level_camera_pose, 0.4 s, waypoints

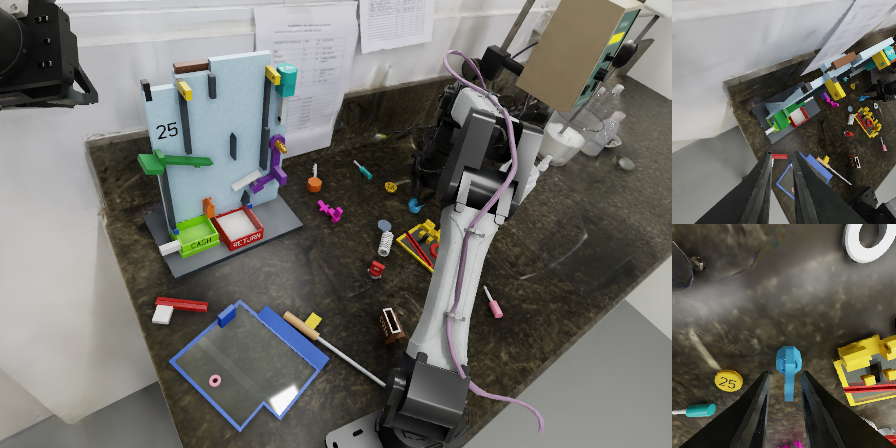R 305 555 612, -1 100 1, 25 1 -97, 26. L -221 256 358, 20 78 60, 95 -30 8, 17. Camera 597, 15 74 66, 98 -20 0
R576639403499600501525501403026 L445564340520578560595470508017

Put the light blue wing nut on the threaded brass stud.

R577641402500600501524501403027 L445564340520578560595470508016
